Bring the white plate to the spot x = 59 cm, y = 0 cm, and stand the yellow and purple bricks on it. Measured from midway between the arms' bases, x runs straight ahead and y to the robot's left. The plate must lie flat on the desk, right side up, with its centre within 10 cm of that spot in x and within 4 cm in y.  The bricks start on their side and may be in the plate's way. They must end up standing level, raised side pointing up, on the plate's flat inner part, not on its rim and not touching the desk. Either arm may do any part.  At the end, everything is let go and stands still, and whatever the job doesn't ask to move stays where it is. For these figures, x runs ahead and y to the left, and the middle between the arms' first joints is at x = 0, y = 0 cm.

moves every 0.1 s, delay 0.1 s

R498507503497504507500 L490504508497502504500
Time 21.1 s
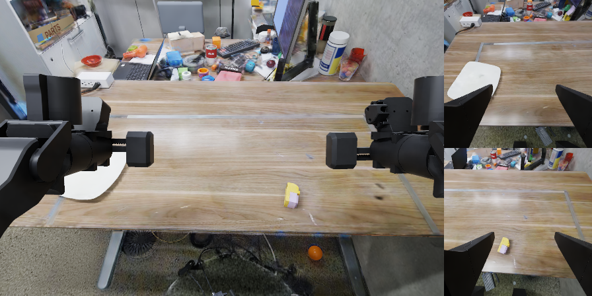C547 R564591335500566575600500500086 L442591341502566575600502496086

R495514506494508514500 L480507516493505509500
R491526511488516525500 L461514526488509513500
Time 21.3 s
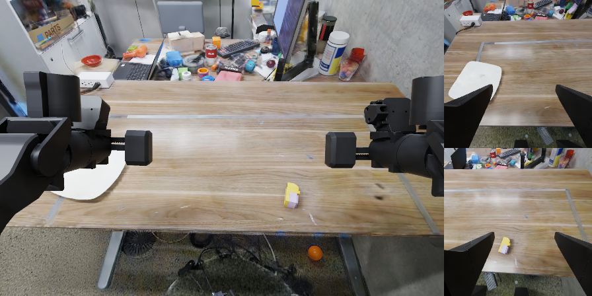C547 R564592336498568573600506497086 L440592343501568574600504494086

R489533513484522532500 L449520532485511515500
R488538512481527534500 L440526529485513513500
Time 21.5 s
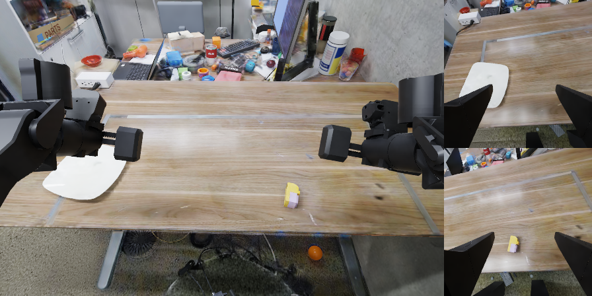C547 R562598338494573568596523484086 L431595349500574567598513487086

R488539511480528533500 L438529525485513511500
R488538509479530531500 L437531518487513507500
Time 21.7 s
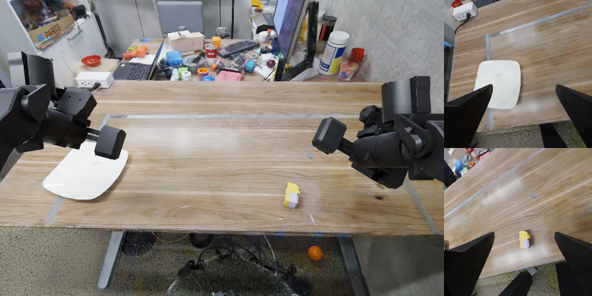C547 R560606340488580559583541462086 L419601354499581559595519476086

R488538508478530530500 L437534513488514506500
R488537505477531527500 L437536506490514504500
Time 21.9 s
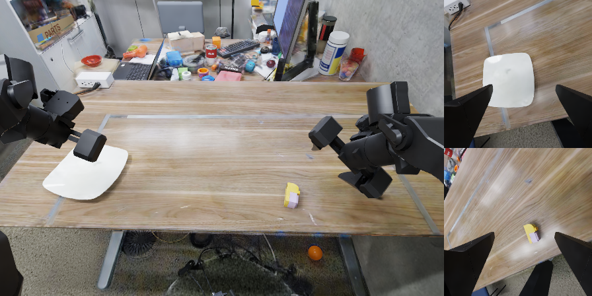C547 R557614342482585550562549439086 L406608358500586551592521466086

R488538503475532526500 L437537501491513502500
R488536502474533523500 L438539494493513500500
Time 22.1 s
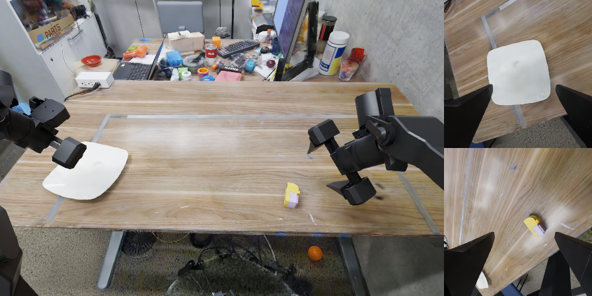C547 R555622343476588541538547420086 L393615359503589545588520456086

R488536501474534522500 L439539490495513499500
R489531500476531518500 L446536486496511498500
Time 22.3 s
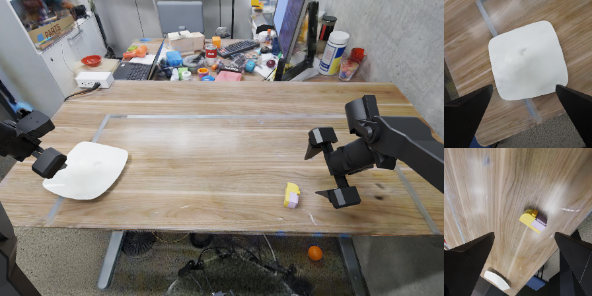C547 R552629343470590531510535407086 L381623357507591541584517448086

R490527499478528515500 L453533485498510498500
R493519499483520510500 L468526488499508498500
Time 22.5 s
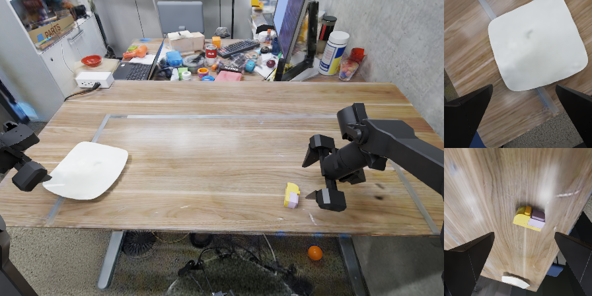C547 R550635343465591523486519403086 L370631354512592538580514441086

R496513499488514507500 L478518491500505499500
R498506500495507504500 L490507496
